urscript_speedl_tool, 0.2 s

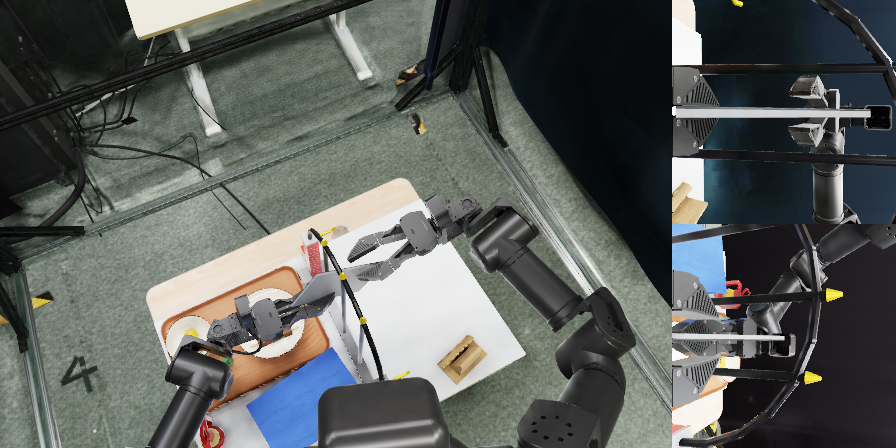R 23 1063 416, -88 26 -41, -42 0 91, 37. L -41 1157 386, 91 5 41, 41 0 -91, 6. Camera 1359, -2 90 44, 100 2 0

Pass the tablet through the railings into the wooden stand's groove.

speedl(in_tool([-0.002, 0.002, -0.003, 0.00, 0.00, 0.00]), a=5) # right
rq_move(170) # right
speedl(in_tool([0.002, 0.000, 0.028, 0.00, 0.00, 0.00]), a=5) # left
rq_move(255) # left
